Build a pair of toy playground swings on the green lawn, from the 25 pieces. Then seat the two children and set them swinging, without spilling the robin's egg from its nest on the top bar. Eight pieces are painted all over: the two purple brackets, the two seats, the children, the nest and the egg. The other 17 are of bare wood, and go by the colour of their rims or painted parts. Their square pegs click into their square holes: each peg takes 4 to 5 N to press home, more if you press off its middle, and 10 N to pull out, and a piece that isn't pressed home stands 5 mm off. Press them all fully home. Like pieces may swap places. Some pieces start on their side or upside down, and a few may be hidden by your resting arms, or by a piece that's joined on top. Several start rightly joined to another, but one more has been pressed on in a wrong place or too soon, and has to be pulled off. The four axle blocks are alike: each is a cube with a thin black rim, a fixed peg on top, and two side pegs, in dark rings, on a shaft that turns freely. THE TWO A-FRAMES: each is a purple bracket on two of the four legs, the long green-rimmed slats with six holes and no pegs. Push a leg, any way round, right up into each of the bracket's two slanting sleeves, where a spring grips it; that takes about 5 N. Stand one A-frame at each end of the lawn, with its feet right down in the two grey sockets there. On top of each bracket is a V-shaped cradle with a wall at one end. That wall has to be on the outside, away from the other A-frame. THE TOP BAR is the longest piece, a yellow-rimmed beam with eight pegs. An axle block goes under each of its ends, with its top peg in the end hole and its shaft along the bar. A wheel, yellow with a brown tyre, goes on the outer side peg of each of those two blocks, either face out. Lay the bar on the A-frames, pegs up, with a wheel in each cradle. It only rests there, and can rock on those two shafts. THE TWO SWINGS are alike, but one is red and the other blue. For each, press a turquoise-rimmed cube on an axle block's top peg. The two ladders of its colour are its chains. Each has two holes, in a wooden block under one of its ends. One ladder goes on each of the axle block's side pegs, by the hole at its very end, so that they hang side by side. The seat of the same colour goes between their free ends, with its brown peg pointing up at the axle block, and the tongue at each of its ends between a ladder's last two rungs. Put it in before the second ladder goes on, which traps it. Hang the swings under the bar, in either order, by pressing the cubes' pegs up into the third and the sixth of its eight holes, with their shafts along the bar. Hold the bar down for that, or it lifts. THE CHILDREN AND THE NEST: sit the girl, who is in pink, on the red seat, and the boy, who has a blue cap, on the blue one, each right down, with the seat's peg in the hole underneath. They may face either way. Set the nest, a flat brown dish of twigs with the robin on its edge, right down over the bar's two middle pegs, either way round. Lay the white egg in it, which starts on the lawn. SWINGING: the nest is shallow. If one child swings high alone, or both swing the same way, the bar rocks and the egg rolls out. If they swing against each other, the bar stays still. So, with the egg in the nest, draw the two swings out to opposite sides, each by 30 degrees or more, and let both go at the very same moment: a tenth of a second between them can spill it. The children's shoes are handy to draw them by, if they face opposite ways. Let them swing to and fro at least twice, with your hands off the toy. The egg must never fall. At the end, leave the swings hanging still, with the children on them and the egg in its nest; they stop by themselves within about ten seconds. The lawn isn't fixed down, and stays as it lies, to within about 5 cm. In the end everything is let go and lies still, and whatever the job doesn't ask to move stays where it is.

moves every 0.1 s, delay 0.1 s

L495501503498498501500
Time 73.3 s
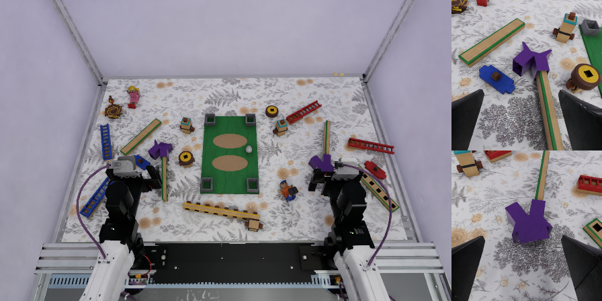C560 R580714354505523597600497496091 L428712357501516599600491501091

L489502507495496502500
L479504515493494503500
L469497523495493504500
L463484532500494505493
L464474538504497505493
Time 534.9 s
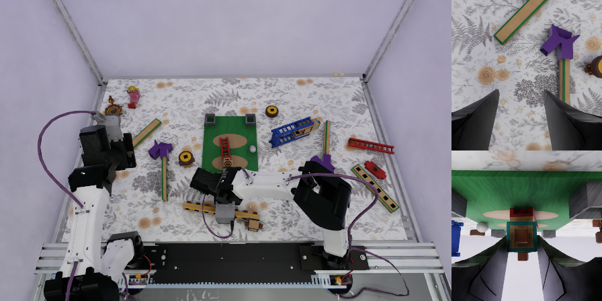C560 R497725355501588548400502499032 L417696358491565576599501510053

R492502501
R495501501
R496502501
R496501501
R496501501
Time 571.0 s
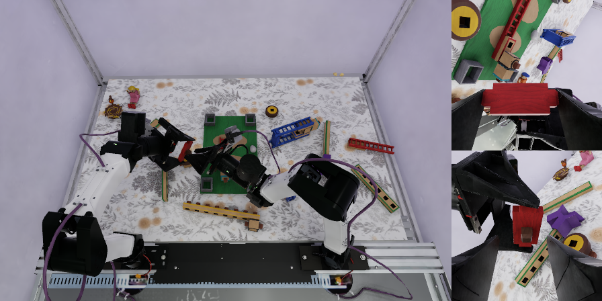C560 R472695360421488559541561568056 L465698365556566550544426550083

R542516490493509487500 L492500502491485497490
R544521493491509484500 L487502502490484497490
R546533495488509481500 L483503501489482497490
R543543497487509479500 L483503500489484497490
R545544499486509479500 L482505498488483496490
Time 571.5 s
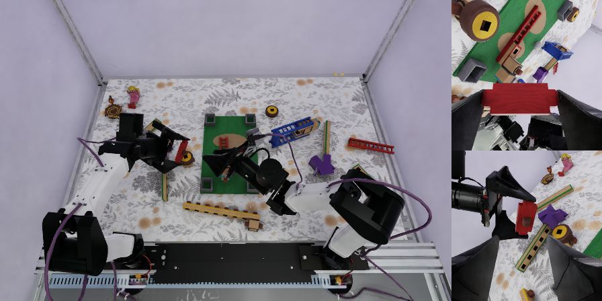C560 R488687357427493568552559562056 L460701365548573549534433566083

R546546498486509478500 L480506497488483496490
R542547498486507479500 L483505498489484497490
R544546498486507479500 L481508496488484497490
R545546497485507479500 L480510495487484497490
R540549496485506480500 L481509496488485497490
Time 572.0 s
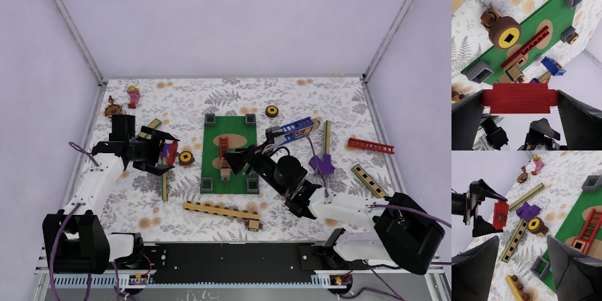C560 R504687358435504576565556552056 L452704364541578547520442579083

R542547495485505480500 L479511496487484497490
R544548495484505480500 L479513495486484497490
R541549495484505481500 L481512496487485498490
R542546493484504482500 L481513496487485498490
R541546491483503481500 L481512496487485498490
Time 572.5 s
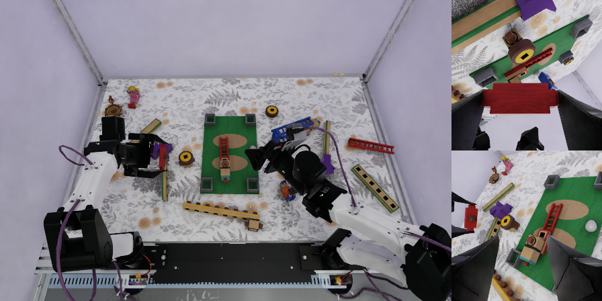C560 R520687359446514583576550541056 L443708363534584541506454589083

R541545492482503482500 L480511497488485498490
R542541491483503482500 L479511497488484498490
R542536491483503483500 L480510498488484498490
R542530492484503484500 L481510498488484498490
R543526493484503485500 L481511498488484498490
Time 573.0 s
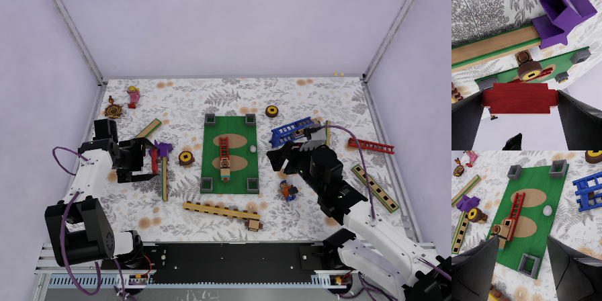C560 R539691360460529587587541527056 L435714361529589534491467594083

R542526492484502486500 L481511499488484498490
R542527491483502486500 L481510499488484498490
R541526490483502486500 L481511499488484498490
R540524490483502487500 L482512499488484499490
R539523490484502488500 L484513498488484499490
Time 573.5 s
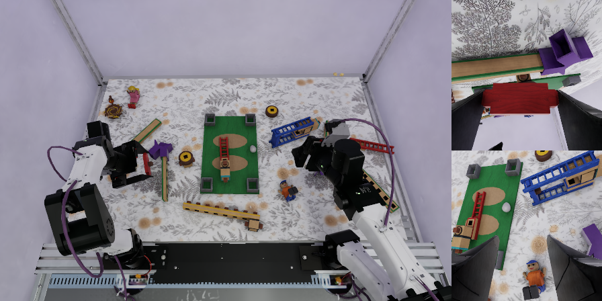C560 R558692361476540588595529513056 L427719361526593526475480595083

R539523490484502488500 L486515498488483499490
R539523491483503488500 L487517498487483499490
R537522491483503489500 L487518498487483499490
R523521492485500493500 L491513499490486499490
R519523492485501494500 L495511500493488499490
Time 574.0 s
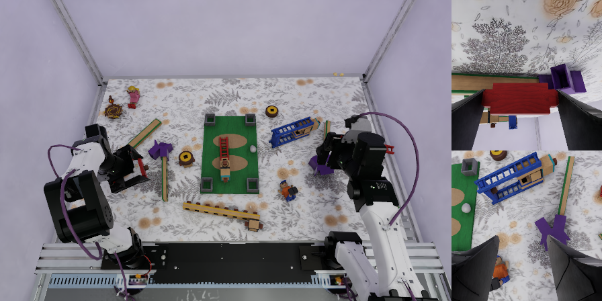C560 R577691361493549587599515499056 L423727360523596516461494592083

R516522492485501494500 L498508501495490500490
R519519493486503494500 L499510500495491500490
R519516494487503495500 L499511500495492500490
R516517493488503496500 L500511500495493499490
R511517493488503496500 L501512499496494499490
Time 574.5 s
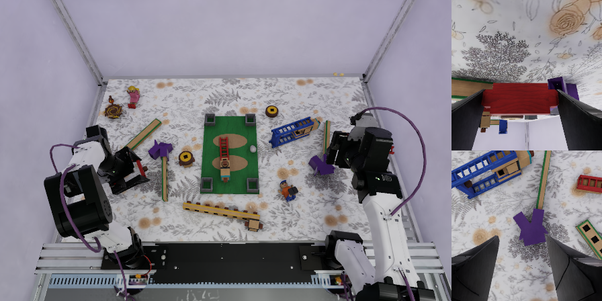C560 R583693361501555583600507495056 L422729360523596514455498589083

R507518493488503496500 L502512499497495499490
R505518493488504496500 L502513498498496500490
R504518494489504497500 L503513497497496500490
R501517494490502499500 L503515495497497499490
R499517494490501500500 L503516495497497499490
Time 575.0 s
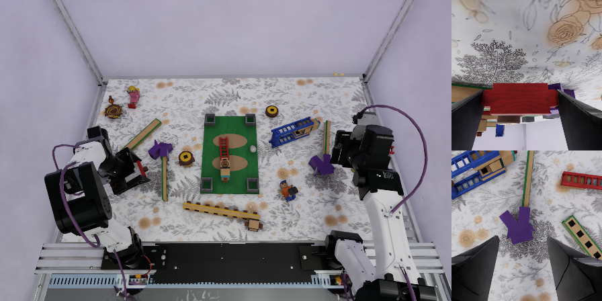C560 R587693360509558581599500489056 L421731361523596514454498589083

R498516494491500501500 L504514495497497499490
R497516495491499501500 L503510495497497500490
R496516495491499502500 L503507496497497500490
R496516495491499502500 L503506495497497500490
R496516495491499502500 L504506495497497499490
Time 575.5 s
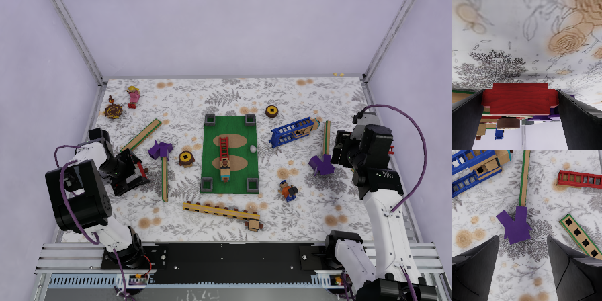C560 R587693360510558581599499488056 L421733361522596514454498589083

R496516495492499502500 L504506495497497499490
R496516495492499502500 L504506495497497499490
R495516495492499502500 L504506495497497499490
R496516495492499502500 L504506495497497499490
R495516495492499502500 L504505495497497499490
R495516495492498502500 L503504496498498500490
R495516495492498502500 L501502498
R495516495492498502500
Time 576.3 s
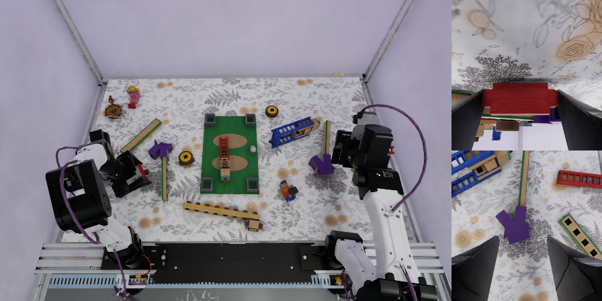C560 R587693360511558581599499488056 L421735360523597513451500587083

R495516495492499502500
R495516495492499502500
R496515495492499502500
R497513496493499502500
R497512496494499502500
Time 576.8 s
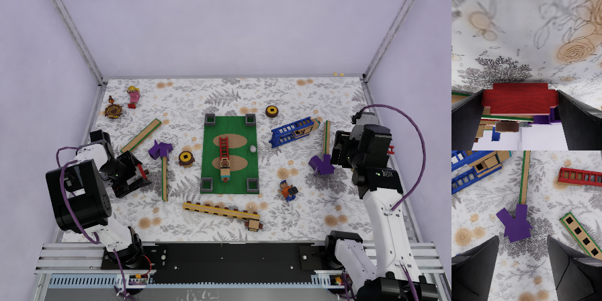C560 R587694360510560579599499488056 L422735360522597512451500587083

R497511496494499502500
R497510496494499502500
R497510496495499502500
R497510497495499502500
R497510497495499502500
R497510497495499502500
R497510497495499502500
R497510497495499502500
R498510498495503502500 L500499500500500500514
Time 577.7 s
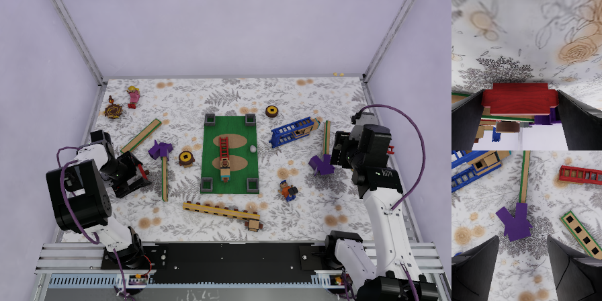C560 R587695360510561579599499488056 L422735360522597512451500587083

R499510498495507503500 L500499500500500500508
R502510502496515503500 L500499500500500500508
R506509505497522503500
R512511510498527503500 L498492500
R517510513499530503500 L497485499
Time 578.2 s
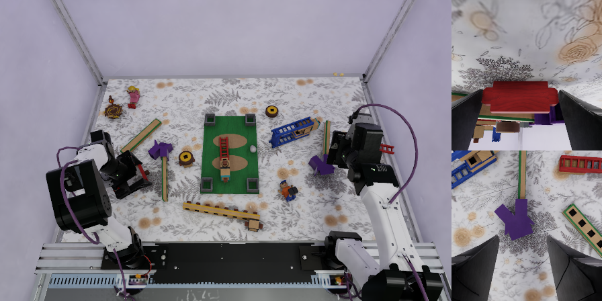C560 R586699360518566573597499477056 L422735360522597512451500587090

R521510517501531503500 L495472498
R522508520503532502500 L493460499
R523507522504532502500 L493460501501508500500
R523507523505532501500 L494468499500516500500
R525508523505532501500 L499477495498523500500
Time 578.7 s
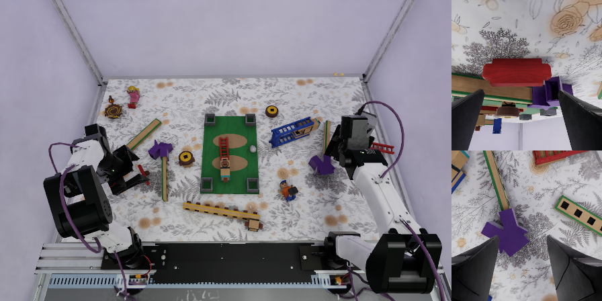C560 R593705366539569560584499446056 L420724361522597513454498589090

R526509523505532501500 L502482493497528499500
R526510522504532500500 L502483493497530499500
R526511522504532500500 L502483493498531499500
R526512520504532500506 L503483493498531499489
R526514517503532500506 L503484493498531499489
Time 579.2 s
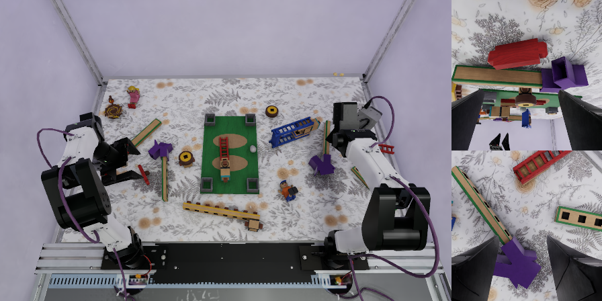C560 R599710377555569546564501423057 L421719361525597505483499599088

R528515513501532500505 L503486493498531499485
R529516510500533499500 L503488493498532499493
R528517507499533499500 L502491493498531499489
R527517505498533499500 L502492494498531500493
R526517502497532499500 L502494494498531500488
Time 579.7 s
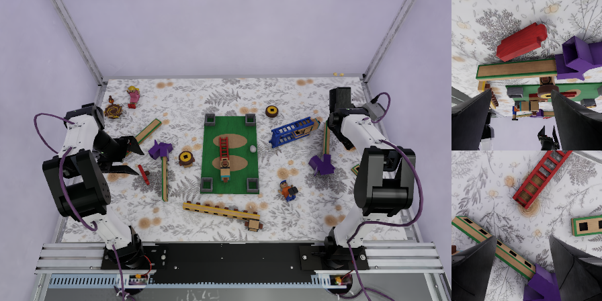C560 R605716387566570528535505406062 L422715360525597496516500599067

R526516499496532499500 L501495495499532500492
R524516495495532499500 L500497495499531499488
R522515492494531498500 L499499495499530499493
R517511486494524498500 L499499496499523499495
R516510483493524497500 L499500497499523499492
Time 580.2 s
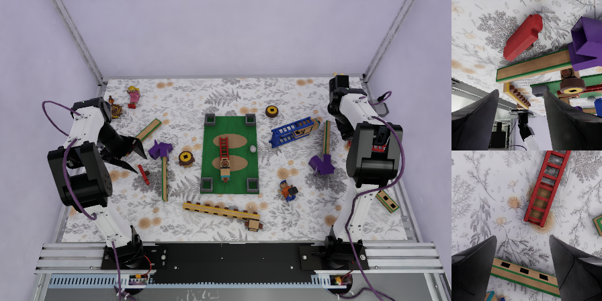C560 R611721396569572507503507400062 L423716360523597488547500588054

R514507481492523498500 L499500498499523499492
R514505484493521497500 L498500499499521500494
R512507480492519497500 L499502499499523500500
R510506475491518497500 L498503498499525500500
R509503477491514497500 L498505499499528500500
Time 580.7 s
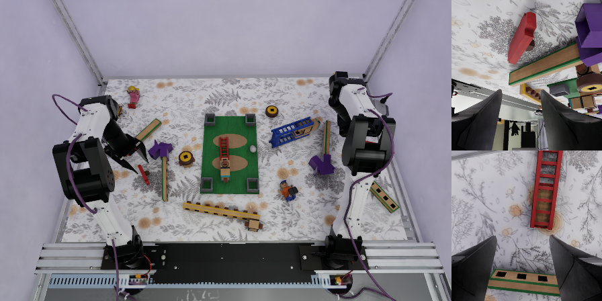C560 R613723397567574493482507402062 L424717359519597483566500575046

R509502478492510497500 L497506499499529499500
R507502477491506497500 L496504499499526499500
R507501479492505497500 L496502500500523499500
R507501481492504497500 L495499501500516500500
R507501483493503497500 L496498501500511500500
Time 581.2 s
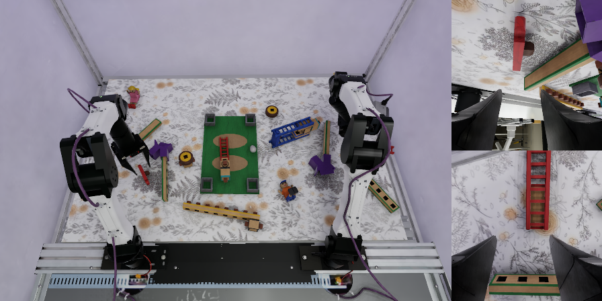C560 R613723396567573488476506403062 L425720358514597479584500554046

R507502484493503497500 L496497501499507500500
R507502484493503497500 L497498501499505499500
R507502484493503497500 L498497501499504499500
R507502484493503497500 L498497501499504499500
R507502484493502497500 L498497501499503499500
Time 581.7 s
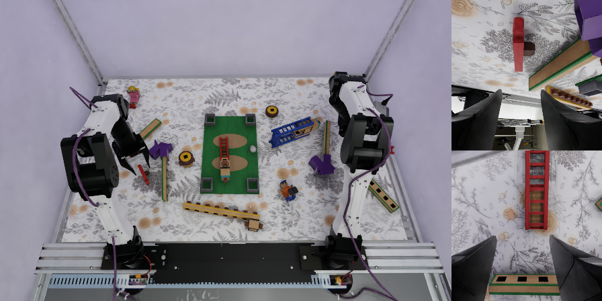C560 R613723396567573488476506403062 L424720358513597478586500551046

R507502484493502497500 L498497501499503499500
R507502484493502497500 L498497501499503499500
R507502484493502497500 L498497502499503499500
R507502484493502497500 L498497501499503499500
R507502485493502497500 L498497501
R506502487494502498500 L498497501
R503503490495501498500 L498497501
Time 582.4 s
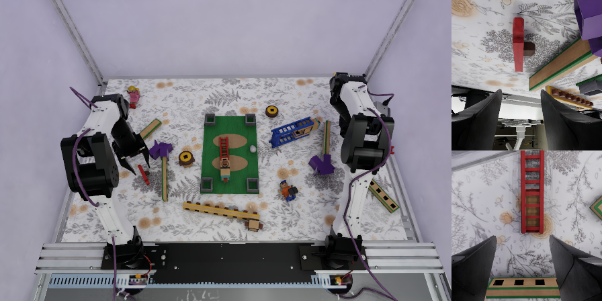C560 R615722393568572485475503403062 L424720358513597478586500551046

R501504493496501499500 L498497502
R501504495497501499500 L499498501
R501504496
R501503497
R501503497
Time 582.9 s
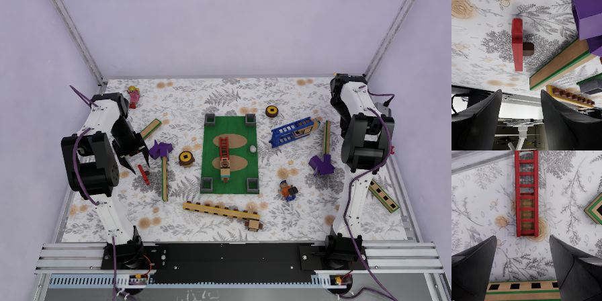C560 R615723392568572483474501403062 L424719359513597478587499549046

R501502497
R501502498
R501502498
R501502497
R501502498
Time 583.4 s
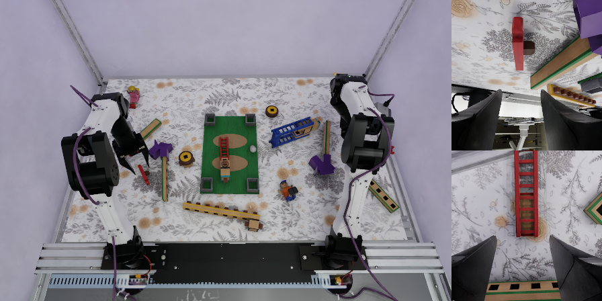C560 R615723392568572483474501403062 L424719359513596477587499549046

R501502498
R504508496 L500507498
R508514495499500500500 L500514496500500501500
R511520494 L500522495
R513522496 L501527494
R511517500 L500526495
R508512503502497500500 L500522499
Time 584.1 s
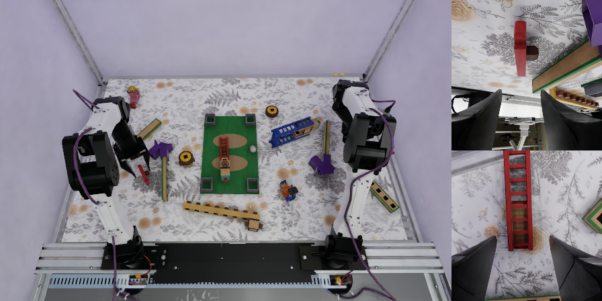C560 R618729389567571480472499404062 L424724357513596475587500549046

R505510503502497500500 L500520500
R504508503502497499500 L500518500
R504507503 L501518499
R505506502 L501518498
R505503502 L501516498
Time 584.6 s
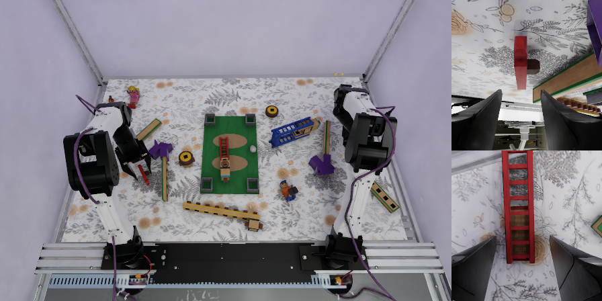C560 R620734389567572482473500404062 L424728357513596477587500548046

R505502502 L501515497
R504502502 L501515497
R503502501 L501513497
R502501500 L501511498
L501509498
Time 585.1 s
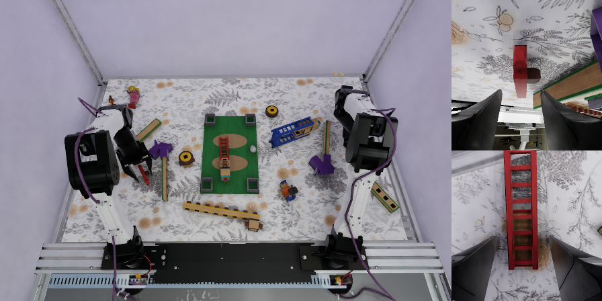C560 R621735390567572482473501404062 L424730357513596477588500548046

L501508497
R502499499 L501508497
L501507497
L501507497
L501507497
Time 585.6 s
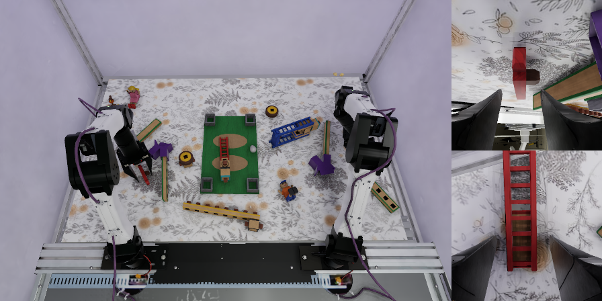C560 R621735389568572482474501403062 L424730357513597478588499548046

L501507497
L501507497
L501507497
L500505498
L500502500
